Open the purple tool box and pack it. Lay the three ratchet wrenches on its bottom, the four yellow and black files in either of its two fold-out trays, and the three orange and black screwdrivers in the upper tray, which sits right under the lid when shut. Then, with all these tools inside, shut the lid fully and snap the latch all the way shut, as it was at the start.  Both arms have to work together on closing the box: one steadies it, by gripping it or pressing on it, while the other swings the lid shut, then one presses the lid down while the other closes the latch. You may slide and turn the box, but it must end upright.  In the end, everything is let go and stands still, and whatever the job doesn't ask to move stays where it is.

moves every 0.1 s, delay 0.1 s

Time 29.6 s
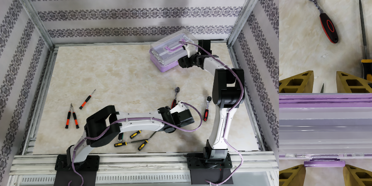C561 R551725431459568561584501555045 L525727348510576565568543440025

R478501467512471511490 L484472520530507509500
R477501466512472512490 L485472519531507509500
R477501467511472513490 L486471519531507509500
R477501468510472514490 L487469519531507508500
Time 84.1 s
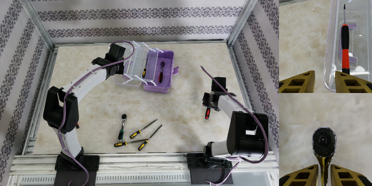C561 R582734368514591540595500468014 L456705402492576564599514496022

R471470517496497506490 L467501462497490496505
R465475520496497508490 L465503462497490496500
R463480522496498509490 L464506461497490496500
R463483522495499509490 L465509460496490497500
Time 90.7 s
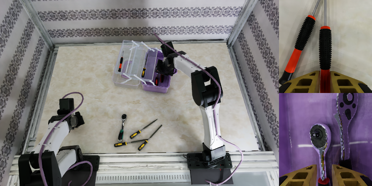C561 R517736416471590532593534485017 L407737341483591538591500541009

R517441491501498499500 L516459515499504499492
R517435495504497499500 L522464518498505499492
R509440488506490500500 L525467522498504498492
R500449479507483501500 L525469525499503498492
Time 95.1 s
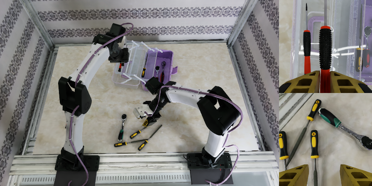C561 R491727335442572463445499583037 L469700410519590539598483490010

R507510484497496500500
R507509486496497500500
R507509486496497500500
R507508486496497500500
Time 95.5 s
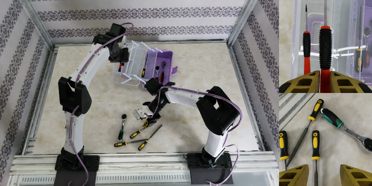C561 R491728334442572462443498582037 L469700410520590540598483490010

R506507488497497500500 L499501499
R503503492
R501501496
R501500498
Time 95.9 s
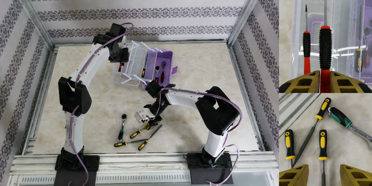C561 R492729331443571459441500581037 L469700410520590540598483490010

hold
hold
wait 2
R492511501 L502507504
R482522502 L505512508
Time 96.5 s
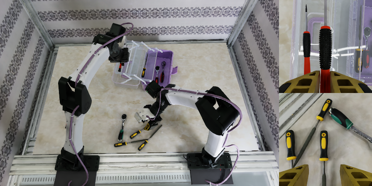C561 R492730331443571458440500580037 L469700410520590540598483490010

R479530497499500499500 L506519508
R480530495 L507523506
R485522497502501501500 L506520503
R489516499503502502500 L506520500
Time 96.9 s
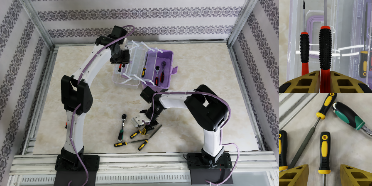C561 R488739327446571454438503578037 L470707411519591538598484490010

R491511502503502502500 L506512498
R493509502502503501500 L505504496503500499491
R493508503502503500500 L505497493502500498514
R495509501 L504493491501500498512
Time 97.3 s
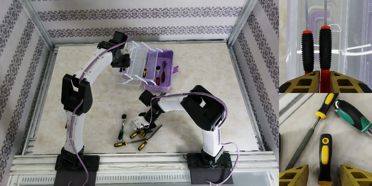C561 R487742326445570455438501578037 L470713411518590539598485491010

R498510500 L503492488500500499510
R500511499501502498500 L503492486
R502512500501502497463 L500478487
R503512501501502496463 L498464488
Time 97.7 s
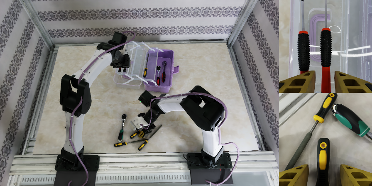C561 R485742325443568455438500578027 L469713411518590540598484490020

R502509502502502495484 L490457486499500500500
R501505501502502495485 L484452486501499500500
R501498501502502495485 L474470475501499501500
R501492502502502495490 L466480467502498502500
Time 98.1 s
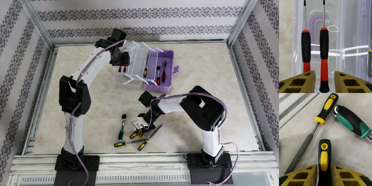C561 R485742325442568454438500578016 L469707409518590540598484490020

R502477504502503495490 L460488464503498502500
R502463505502503495490 L462490473506498501500
R501451513503507497490 L466491481509498500505
R498443522505511499490 L467492483510498500505
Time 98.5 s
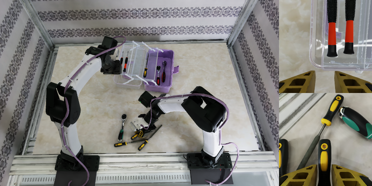C561 R486739323445569453438504578016 L458709396515592536599487492021

R501448532504519499490 L468492483510498500500
R505455540503524498490 L468491483510498501500
R508461548503529497490 L468491484511498501500
R507462551503531497490 L467492482510499501500
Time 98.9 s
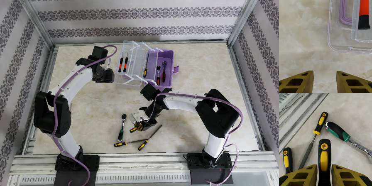C561 R487727329439569461449503586016 L448712387513591538599488494025

R505460552504531498490 L466494482510498502500
R504457554505532500490 L467494482510498502500
R504455557506532500490 L468496482509499502500
R505454557506533500490 L467496482509499502500
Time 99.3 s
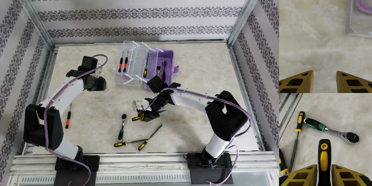C561 R490720341434572478476508597016 L437716377510590542599490496025

R504453559507533501490 L467497482509499502505
R505452559508534501490 L467498481509499502505
R506452560508534502490 L469499480509500502500
R507451562509535502490 L470499480508500502500
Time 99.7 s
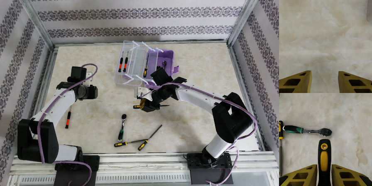C561 R491714351433574493500509600016 L427719370506589545600493499029

R508451563510535502490 L471500480508501502500
R509452564510536503490 L471500480508501502500
R509455564511536503490 L471501479508501502500
R510458564511536503490 L472502479507501502500
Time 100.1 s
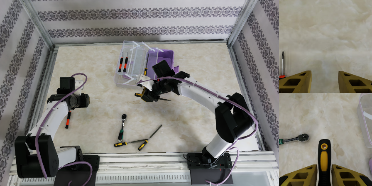C561 R493709363436576511527508596016 L416723361503588548600495502029

R511462565511537502490 L473502479507502502505
R511466567510537502490 L473503479507502502505
R512474568510538502490 L473503479507503503500
R514479568509538502490 L474503479507504503500
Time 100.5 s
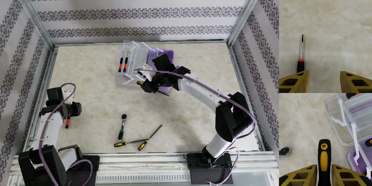C561 R494704375443577530552506585016 L406726352500587550600497506034

R516480567510538502490 L474504479507504503500
R516479569511538502490 L474504479507504503500
R516478569512538503490 L485500488507506502500
R516479568512539503490 L496496497506507502500
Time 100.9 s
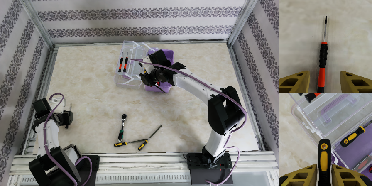C561 R497707389458579545576504565016 L395731342496585552599498510034

R517480567513539502490 L504493504506507502500
R518480567513539502490 L505493505505505501500
R520481565513539502490 L504493504504504501500
R522482563512539501490 L503493503504503501500
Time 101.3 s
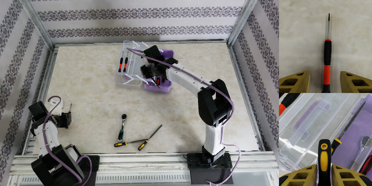C561 R497709402472578555590502544016 L395730342497584554600499506034

R525484557510538501490 L502494503503502501500
R525484551509535500490 L502496502
R526485542509531499490
R524483531508524499490
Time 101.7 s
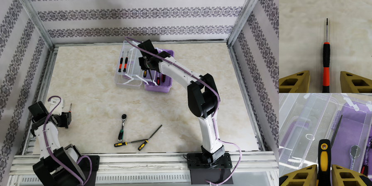C561 R498711415487577562598501519016 L396729343498583556600500504034

R523483527508521499490
R521482526508520499490
R519482528509519499490
R519484526509518498490
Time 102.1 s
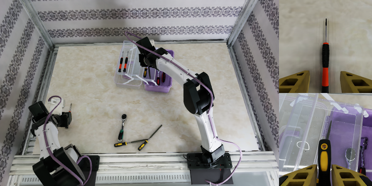C561 R500711420495577563600501507016 L396729343498583556600500503034

R520485524508517498490
R520484523508517498490
R520483524509517498490
R520482522509516498490
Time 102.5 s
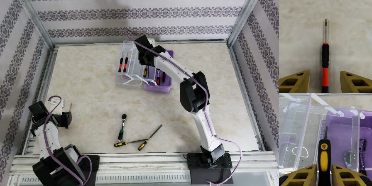C561 R501713423501577563600500499016 L396729343498583556600500503034

R519483518509514498490
R518482516508512498490
R517482515508510498490
R516481516509510498490
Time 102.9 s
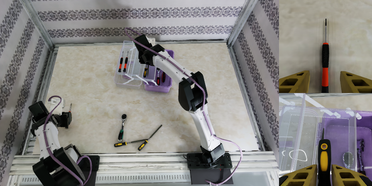C561 R501713424504578563600500494016 L396729343498583556600500503034

R516482515509509498490
R515483514508508498490
R511487510507506498490
R506491507505504499490
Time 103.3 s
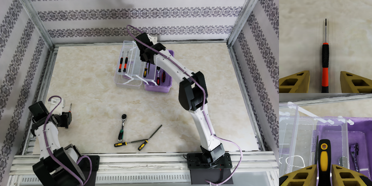C561 R504710427508575566599499489016 L396729343498583556600500503034

R502496504503502499490
R499497503
R498497502
R497499501
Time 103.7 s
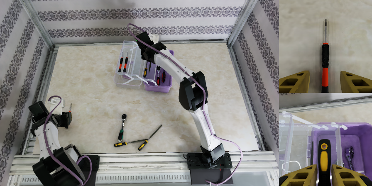C561 R506708428511573568599498486016 L396729343498583556600500503034

R497500500
R498500500
R498501499
R498501499
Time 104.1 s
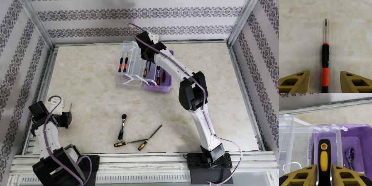C561 R506708429511572568599499486016 L396729343498583556600500503034

R498501499
R498501499
R498501499
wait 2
R498506503 L494507510
R497511506 L489513520
R498519505 L491522521
R499523502 L493527519
R501524499 L496522513504500503500
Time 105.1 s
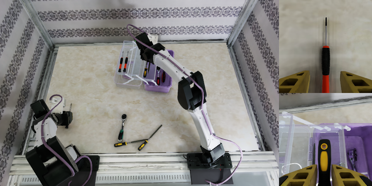C561 R505711430511572569599499486016 L395734346501585553600497502034

R503528496 L498520509504499503500
R504521494 L498517506503499502500
R504512494 L498514505502499502500
R505502493501500501514 L497511504
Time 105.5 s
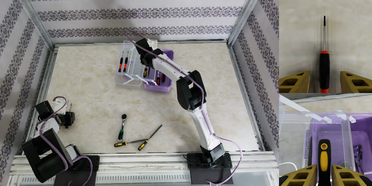C561 R505720430511572568599498486016 L396740348500583555600498502034

R507496491500500501509 L498511502
R508494489499500500507 L500512499
R511494487 L502513496
R510481486497500498500 L501511496500500501466
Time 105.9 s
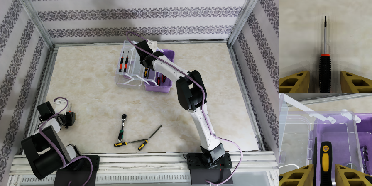C561 R504721430509570570599501486024 L396742349499582557600499502034

R509468485496500498500 L500509497500500501466
R514456484496498498500 L500506499499500500487
R517444483496497498500 L500504500498500500488
R527448476497495499500 L500497499498500500488
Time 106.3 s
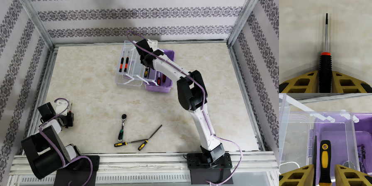C561 R505718428510572568599499486024 L396743349499582558600500502013

R535454471497493500500 L500490499
R540466465497491500500 L501476500
R538477465496490501500 L500463501
R532484467497489502500 L505458504
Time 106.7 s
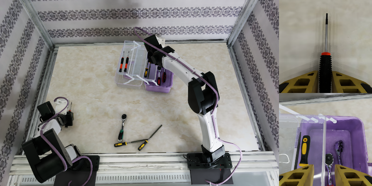C561 R516708421509574566599497490024 L396738350498581558600501502013

R528486468497488502500 L512463504496499498490
R527484468498487503500 L522474506494500497490
R527481469499487503500 L526480509493499497490
R527480469500487503500 L526482514494498498490
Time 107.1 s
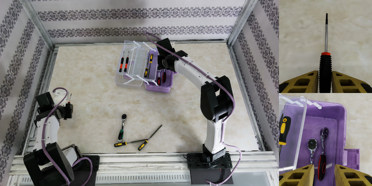C561 R527708412505578562600496497024 L400725355500580560600502498013

R527482468500487503500 L523481518495496499490
R526484467499487503500 L521482520496495499490
R526486466499487503500 L520484521495495500490
R526488466498487502500 L520484522496495500490
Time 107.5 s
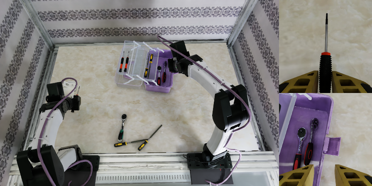C561 R537705404500579561600497505024 L411718362504580559600500494013

R525489464498487502500 L520483523496495501490
R525490463497486502505 L520483523497495501490
R526493460496486502505 L520483524497496501490
R525495457495486502500 L520484525497496501490
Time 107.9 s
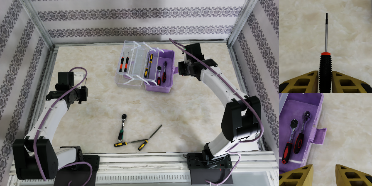C561 R549701397494579561599497513028 L422710371505581559600499493013

R524498455494486502500 L521486526497496502490
R523499455494485501500 L522488526497497502490
R522499454494485502500 L522490525497497502490
R511501463495487502500 L522492526497497502490
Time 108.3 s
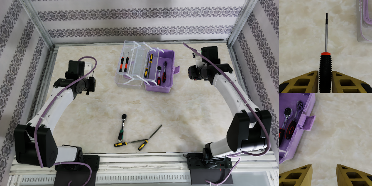C561 R559699390491581558598497519028 L430705379506581558600498492013

R500502471495489502500 L523493527497497503490
R491504479496491503500 L524496528497497503490
R491504481496493503500 L524497528497497503490
R492503483497494503500 L524500528497497503490
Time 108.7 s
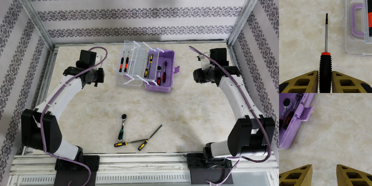C561 R562699386489582556597497524028 L440702389507581558600498491013

R492503483497495503500 L524501529498498503490
R494502486498496503500 L524504529498498503490
R496500490499498502500 L524505529498498503490
R498499496 L525506530497498504490
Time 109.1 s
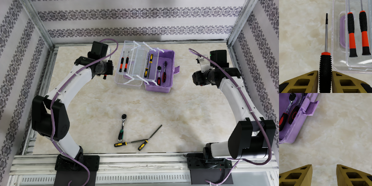C561 R561700382485583554596500528028 L450700398508581558599497490013

L525506530497498504490
L523507527497499504490
L518509522497498504490
L513510518497498504490
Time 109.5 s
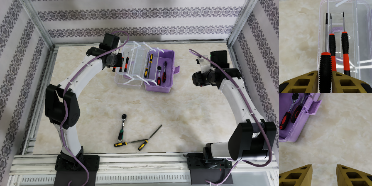C561 R560699381484583553596501529028 L462699409509581558599497488013

L506511512497498504490
L504511510497498504490
L503512509497498504490
L504511511497498504490
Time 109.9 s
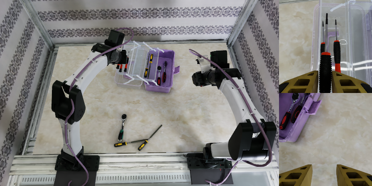C561 R560699381484583553596501529028 L465699413509581558599497488013

L504512510497498504490
L503512508497498504490
L502512507497498504490
L502512508497499505490
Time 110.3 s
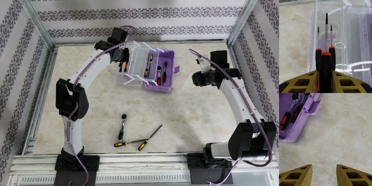C561 R560699381484583553596501529028 L468699415510581558599497488013

L502512508498499505490
L500513506498499504490
L497514503497498504490
L496513503497498504490
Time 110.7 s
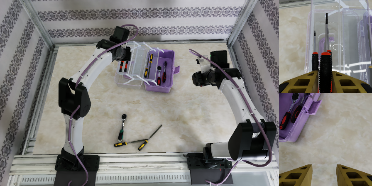C561 R560699381484583553596501529028 L469698416510581558599497488013

L496513503497498504490
L496513504498498504490
L496513504498498504490
L496511503498499504490
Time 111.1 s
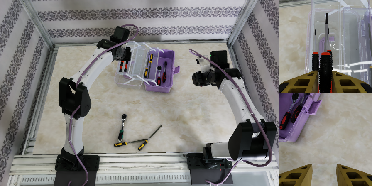C561 R560699381484583553596501529028 L469699416509582557599498488013

L497507502499499503490
L498501501
L499498500
L500498500
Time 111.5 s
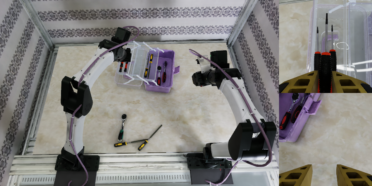C561 R560699381484583553596501529028 L468702417505583556599501490013

L501498500
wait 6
R487504494500501500500 L503504504
R475509488499503500500 L506509509
R465511483499504500500 L506517510
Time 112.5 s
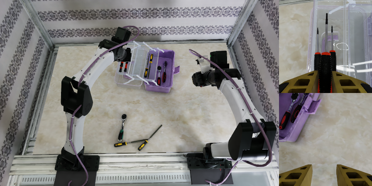C561 R559701381484584552596501528028 L469702417505582556599501490013

R462504482500506500500 L505526508
R466499485503509500500 L503529504
R468498486503511500500 L501529503
R469501485502511500500 L500527500
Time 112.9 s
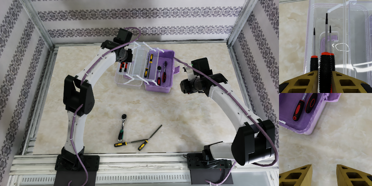C561 R545706374485586548596501528029 L470707418505583555599501489013

R469502485502511500500 L499519500
R470504485502512500500 L500508501503501498514
R470506485501512500500 L499503498502501498509
R469508485501512500500 L498502494501501498507
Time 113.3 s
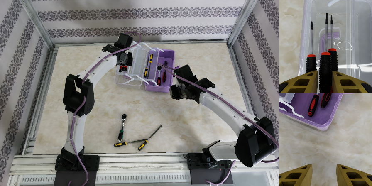C561 R533708367487587548597501524029 L469712419505583556599502490019

R469511486500512499500 L496501490
R469511486500512499500 L496487489
R469509487500512499500 L497473489
R468505488501512500500 L491462488
